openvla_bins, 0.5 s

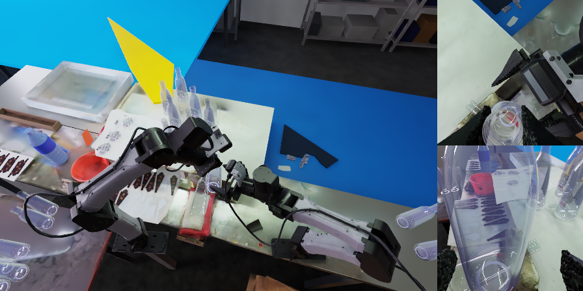R 4 113 802, -85 -22 49, 47 -73 50, 94. L -7 49 716, 55 19 81, 49 71 -50, 30. Camera 960, -1 -57 -82

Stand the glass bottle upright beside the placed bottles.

128 128 128 128 128 128 255 128 128 128 128 128 128 0
